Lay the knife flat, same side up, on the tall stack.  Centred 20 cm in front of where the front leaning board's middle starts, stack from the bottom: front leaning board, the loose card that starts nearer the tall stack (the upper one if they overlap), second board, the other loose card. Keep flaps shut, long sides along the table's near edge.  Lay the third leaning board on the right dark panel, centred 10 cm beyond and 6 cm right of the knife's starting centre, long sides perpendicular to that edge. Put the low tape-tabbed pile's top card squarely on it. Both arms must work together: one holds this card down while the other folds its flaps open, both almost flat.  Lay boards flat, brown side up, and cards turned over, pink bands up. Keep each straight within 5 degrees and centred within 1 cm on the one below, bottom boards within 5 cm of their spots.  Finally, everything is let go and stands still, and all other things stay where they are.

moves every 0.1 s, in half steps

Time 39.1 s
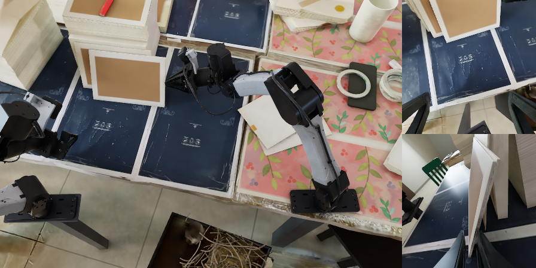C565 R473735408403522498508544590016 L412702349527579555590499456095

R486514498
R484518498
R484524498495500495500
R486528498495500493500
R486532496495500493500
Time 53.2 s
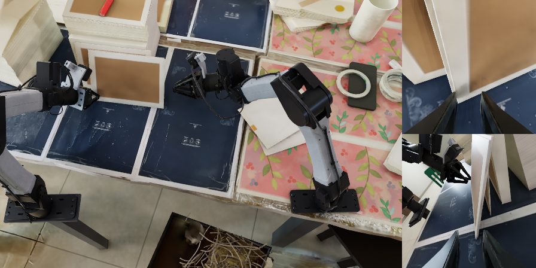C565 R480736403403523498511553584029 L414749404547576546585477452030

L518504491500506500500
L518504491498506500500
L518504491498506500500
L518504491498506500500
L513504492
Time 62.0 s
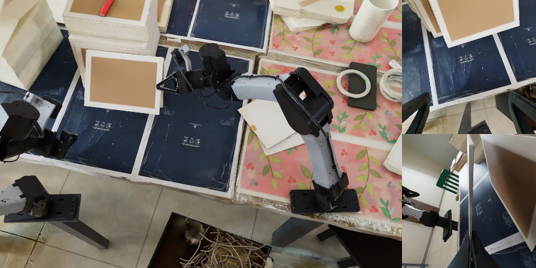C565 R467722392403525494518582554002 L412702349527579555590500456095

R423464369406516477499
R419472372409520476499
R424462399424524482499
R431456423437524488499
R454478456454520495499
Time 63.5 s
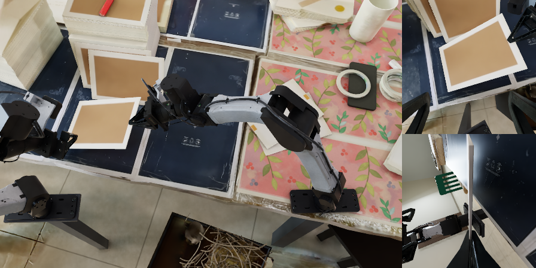C565 R450728367409539490540592495002 L412702349527579555590500456095

R502504488494496499499
R502502490
R502500490
R501500494
R501500496
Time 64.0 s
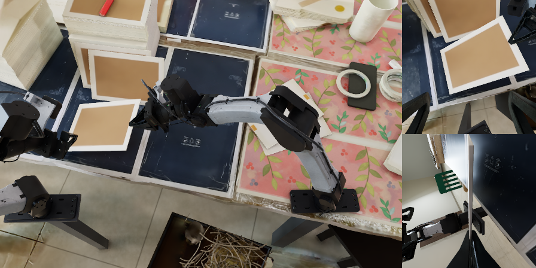C565 R450728366409539488540591494002 L412702349527579555590500456095

hold
hold
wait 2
R500502500
R502506500
R502514500504500501499
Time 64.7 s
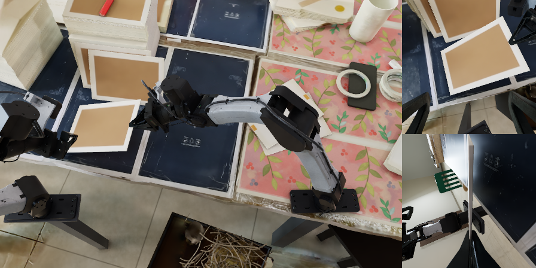C565 R450729366409539487540591493002 L412702349527579555590500456095

R504520501
R502520502
R502524502
R502518502504500499514
R502512502
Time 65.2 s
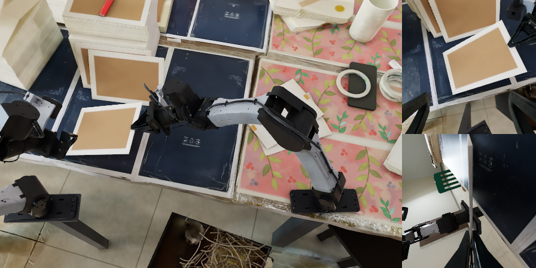C565 R451732365409539487540591493009 L412702349527579555590500456095

R499506504
R499506504504500501494
R499506504504500501504
R502506502504500501506
R502510502504500499520
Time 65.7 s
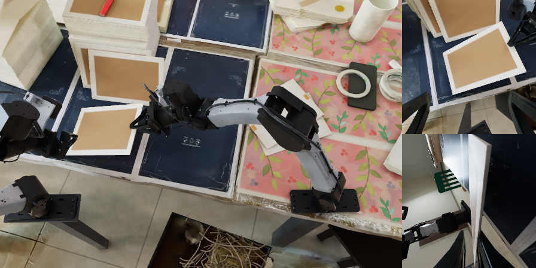C565 R451732365409539487540592495021 L412702349527579555590500456095

R502512502502500498515
R501512504502500500526
R502512502500500500519
R502512502500502500528
R502512502500502500519
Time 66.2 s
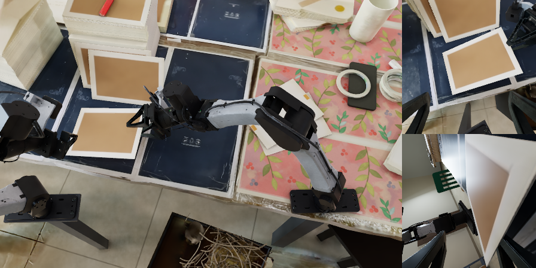C565 R451735365409539487540592496064 L412702349527579555590500456095

R502514502500502500523
R502518502500502500515
R504526503500502498516
R504530503500502498510
R512526502500502498509
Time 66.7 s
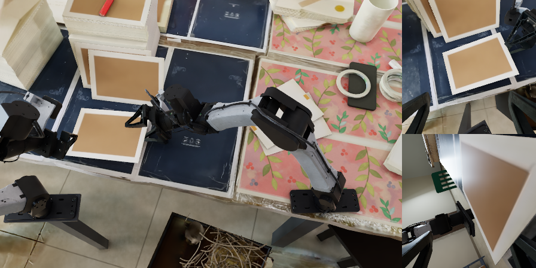C565 R452739365409539487540592496092 L412702349527579555590500456095

R518520501500502500505
R530508501
R538496502
R538472502
R534446501
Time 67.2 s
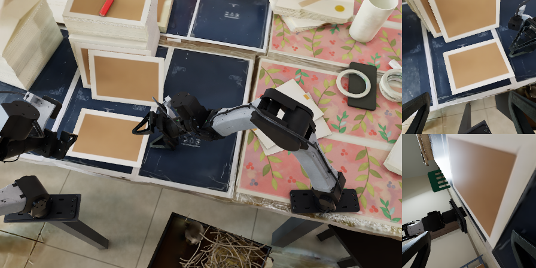C565 R457745362410541486542591495095 L412702349527579555590500456095

R525422506
R516396513503502507500
R507390517504502511500
R501396518506502513500
R499418520504502511500
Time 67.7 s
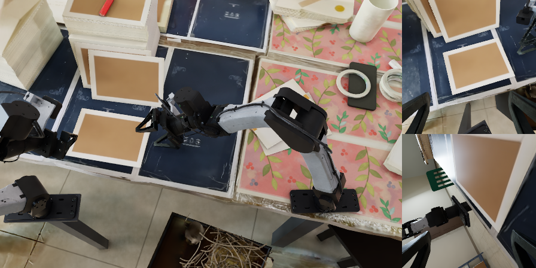C565 R461738360411544485545589494095 L412702349527579555590500456095

R497430520504502511500
R495428521506502513500
R492426523506502515500
R492426523506502515500
R492426523506502513500
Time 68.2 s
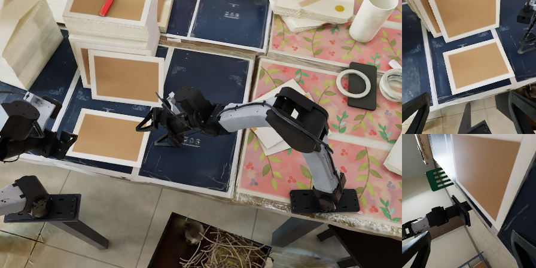C565 R461736361411543485544589494095 L412702349527579555590500456095

R493436519506502513500
R495460509505500509500
R500490502
R500506500
R500506500
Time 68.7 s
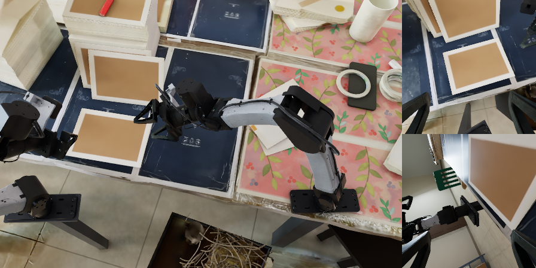C565 R460728363409539487540592496095 L412702349527579555590500456095

R500506500
R500506502
R500506500
R500506500
R500506500
R500506500
R500506500
R500506500
R512508516499506496500
R524510530499510492500
R556514559499520482500
R581512581500528474500
R605502595502534472500
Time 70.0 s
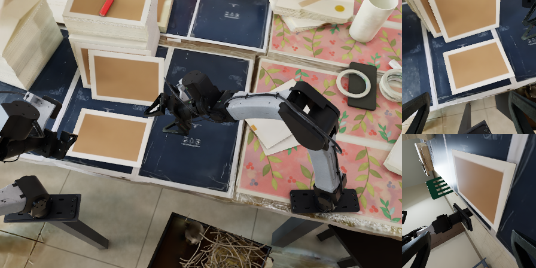C565 R469732373413549493550586488095 L412702349527579555590500456095

R619498597505538470500
R631508585505538466496
R638518574502536464500
R645522559500534462495
R650520551500534462500
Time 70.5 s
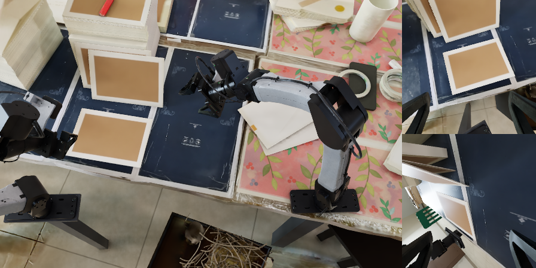C565 R496733390428569511564571472090 L412702349527579555590500456095

R654516538498532461500
R658516528496530461500
R660516513494528461500
R662516501494528459500
R658518500494528459495
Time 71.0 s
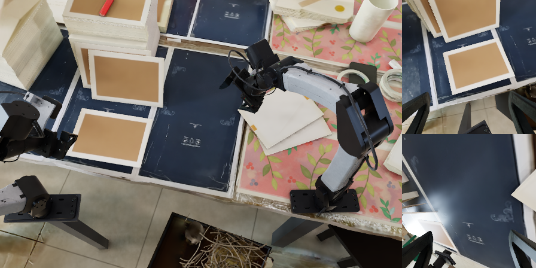C565 R527734394451585517572551453088 L412702349527579555590500456095

R655520508494528459495
R649530529495530457500
R647538545497532455500
R647536557499532453500
R650538564497532453500
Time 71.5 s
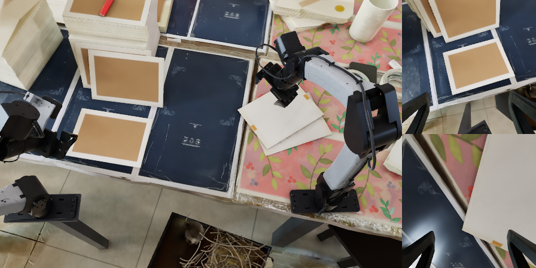C565 R556738402477595521569532435085 L412702349527579555590500456095

R656540554492532450500
R659538545490532450500
R657532532487528451500
R656528522487526453500
R626524511488520462500
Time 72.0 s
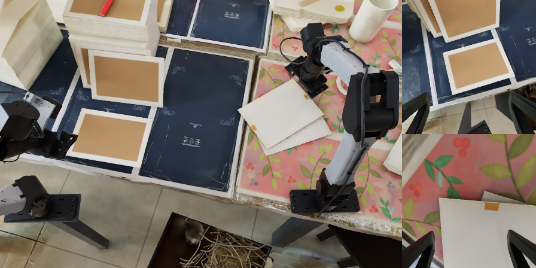C565 R586743411505598516559510420085 L412702349527579555590500456095

R595520502489514468500
R555514498491506478500
R531510497492504485500
R519510495494502489500
R513512494496502489500
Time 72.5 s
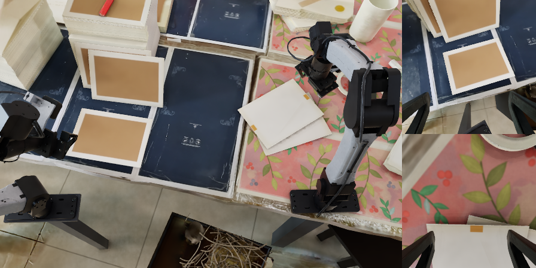C565 R594743412514598514556504418085 L412702349527579555590500456095

R513512494495502491500
R511512494495502491500
R509512493495502493500
R505508495497502495500
R503506494
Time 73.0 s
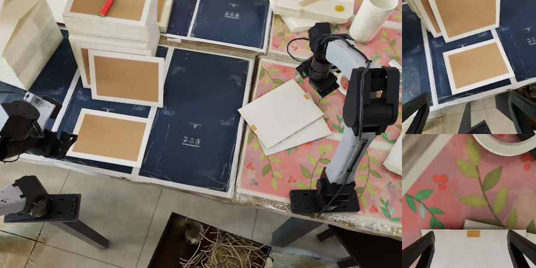C565 R595744412517598513556501417085 L412702349527579555590500456095

R501504496
R499504496
R497504495
R499504496
R499504496
R499502496
R499504496
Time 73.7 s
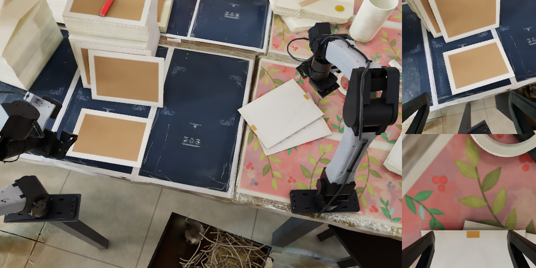C565 R596745411518598513555501417085 L412702349527579555590500456095

R499502496
R499502496
R499502496
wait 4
R495506503
R493510509
R487524516500500498489
R478532527503500496489
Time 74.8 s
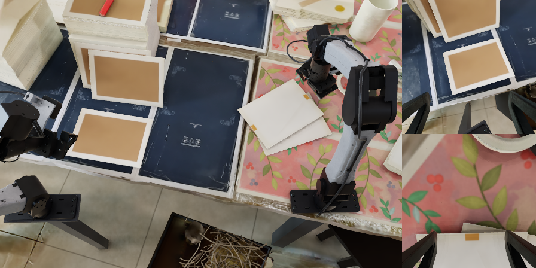C565 R595748411518598510555499416078 L412702349527579555590500456095

R475534531505500497491
R475528531505500497495
R486518526
R490512523506500501500
R492502523506500501500
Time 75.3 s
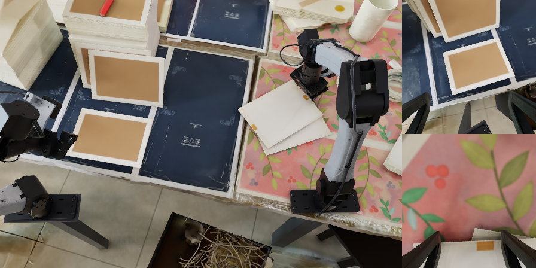C565 R592755413519598509555498416071 L412702349527579555590500456095

R493500519
R493498517
R493494517
R493494517
R493494517
R493494517
R494494515
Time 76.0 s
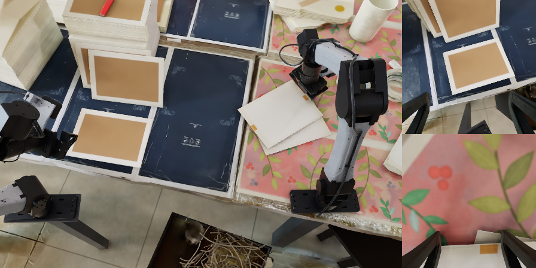C565 R592755415519598510554498416071 L412702349527579555590500456095

R494494511
R497496506
R499496504
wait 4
R496500499500498502500
R492498499
R478498497500494502500
R468496495500490502500
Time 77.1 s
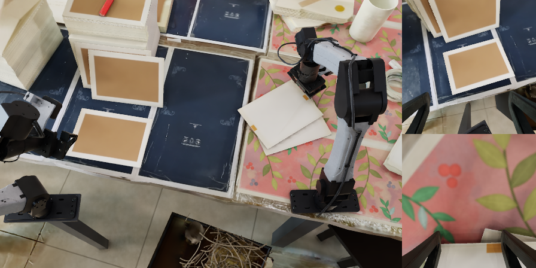C565 R590754416518598512556499417071 L412702349527579555590500456095

R460494494502488502500
R459494492502486502500
R459494488502486502500
R460494484500484502500
R463494478500482502500
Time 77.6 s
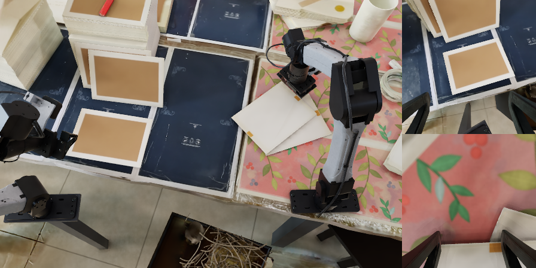C565 R581754415517598514563500422071 L412702349527579555590500456095

R464494474500482502500
R464494470498480502500
R463492466498480502500
R463494466500478502500
R463494464500478502500
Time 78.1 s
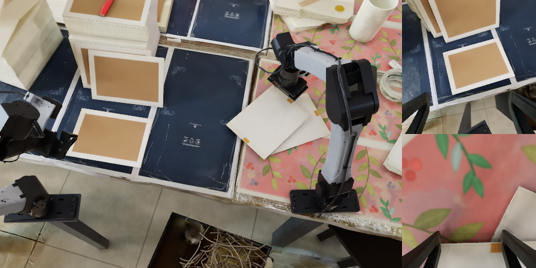C565 R573755413516597516571500430071 L412702349527579555590500456095

R463494462498478502500
R463494462498478502500
R466494460497478504500
R468494461497478504500
R470496461497478504500
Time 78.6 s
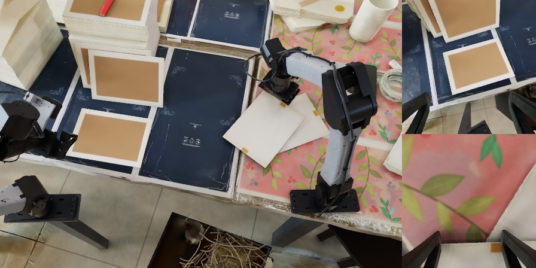C565 R566755408514597518579500439071 L412702349527579555590500456095

R470494461497478504500
R475496464497482504500
R483496469497486504500
R491496476498490502500
R497496477498492502500
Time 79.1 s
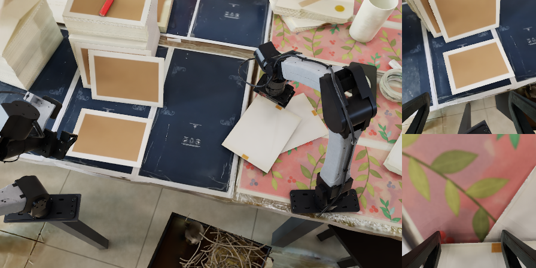C565 R562755405513597519584500445071 L412702349527579555590500456095

R499496480498494502500
R501496480498496502500
R501496482
R501496482
R500496484
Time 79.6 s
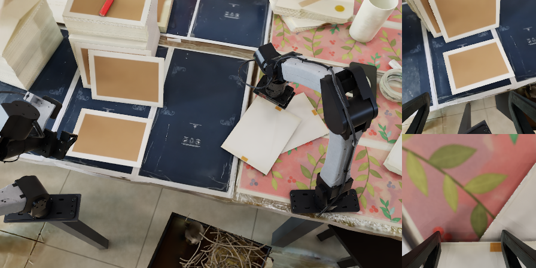C565 R562754404512598518584500446071 L412702349527579555590500456095

R502496490
R501496496
hold
hold
hold
R498498498500498500500 L515498510504506501500
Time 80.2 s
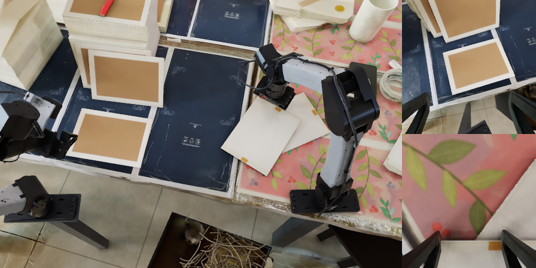C565 R562754403511598518585500447071 L412701349527579555590500456095

R495500495500496500500 L529494519508512503500
R486500488500492500500 L569490535517528511494
R476500482500488500500 L596488547526540518494
R471500479500488500500 L618490549533548523491
R471502475500488500500 L623492543538550528494
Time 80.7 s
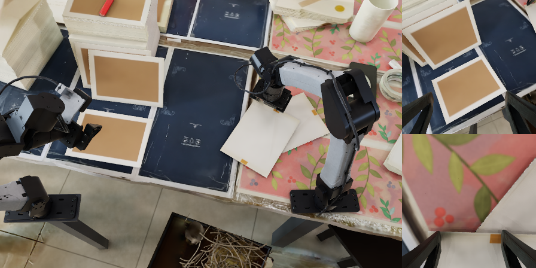C565 R558754400510598518588500453071 L432699357538572558577510438086

R474502474500494500500 L627498530542550529492
R478502470 L628500522544550529494
R480502471 L628506508546548529492
R483502469 L628508497548546528494
R483502469502506502500 L626514483549544526491
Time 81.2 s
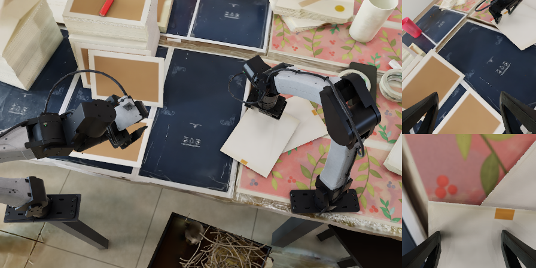C565 R553754392510598518591499458071 L465700358552560561549537421073

R483504469502506502500 L624520473549540526494
R480504471502508500500 L618530457551538526492
R480504471502508500500 L615534449551538524494
R483504469502508500500 L605538437551536524491
R485504467500508500500 L598546430551534524494
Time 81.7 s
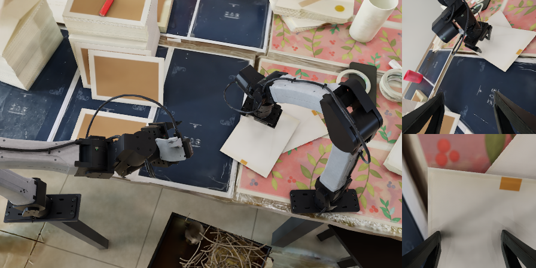C565 R549754385509598518591500458071 L493705346566546559522564426060

R485504467500510500500 L588552416551532522492
R485504467500510500500 L581554409552530520494
R485504465500510500500 L568560401552526518492
R485506465500508498500 L558566398552524518494
R487506464500508498500 L543570391552524518491
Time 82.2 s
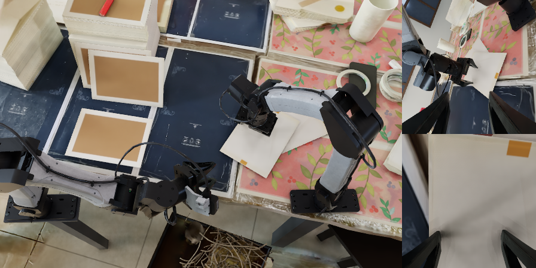C565 R544754378508598519591501458071 L512714322579531553504584446046

R487506466500510498500 L533574390552522518494
R489506464500510498500 L520576386552520516492
R489508466500510498500 L510580384552518514494
R489508464500510498500 L497580390549516512492
R489510466500510498500 L488582397549514512494
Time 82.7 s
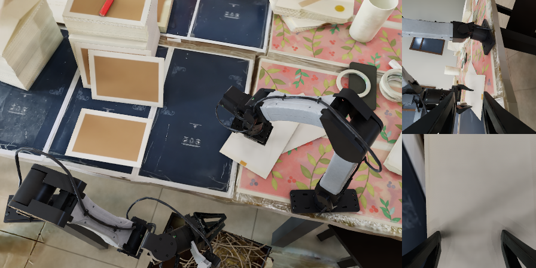C565 R540754371508598519591501458071 L517728294588517544495596472033

R489510466500510498500 L486584435541510510495
R489508466500510498500 L491586468533506511500
R494508473498508498500 L500586512523500510500
R497508479498508498500 L507586535515498508500
R502508490500508498500 L514582543509498505500
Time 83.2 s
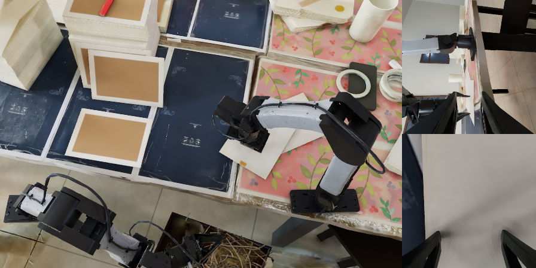C565 R538754366508598519591501458071 L516745288590513542491599488030

R503508492500508498500 L519576549505498505500
R505508497500508498500 L521554538
R505508497498506498500 L518536525
R505508497498506498500 L514514514
R505508497498506498500 L510506512
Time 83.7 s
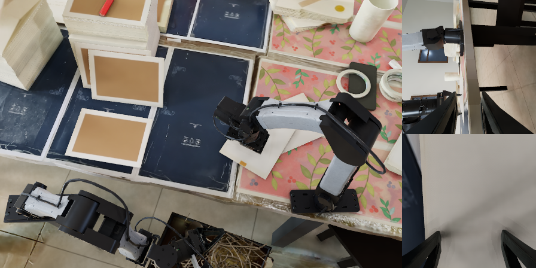C565 R538754365508598519590501456071 L518754293589515543489599489030

R505508497 L507504509
R504508499 L506502511
R505508497 L506504511
R505508497 L505504509
R504506499 L501502504
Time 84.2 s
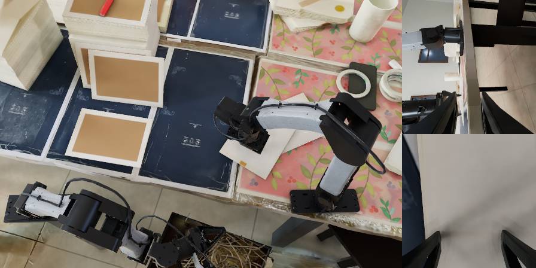C565 R538754365508598519589502455071 L519755295589514543489599489030

R504506499
R504506499
R504506499
R504506499
R502506498
R502506498
R502506498
R502506498
R502506498
R502504498
R502504498
R500500500500500500500
R500498500
R498494502502500502500
R496488501503500505500
R493478505505500509500
R492466511508500511500
R503458533510502514495
R512448556512502514495
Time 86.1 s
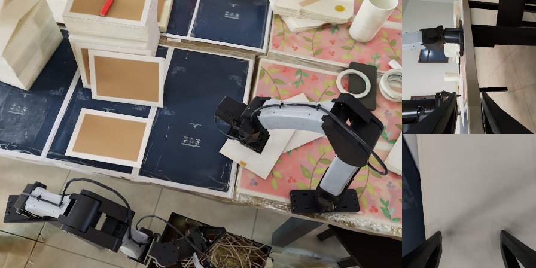C565 R539753366507598520588503454068 L519755294589514543490599489030

R539452591511502510491
R559456614508502503493
R574458623508498501490
R576462625508494499493
R584470612505492497491
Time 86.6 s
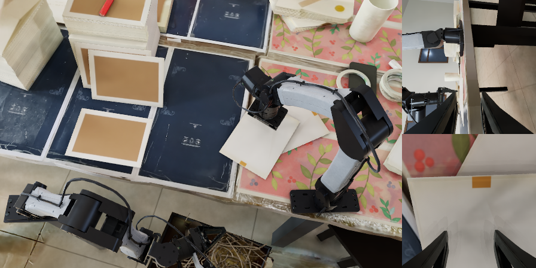C565 R556750385511598518584501446053 L519755294589514543490599489030

R587474603503490496494
R568472581504490499495
R548472566506488501500
R519472547508488501500
R504472537510490504500
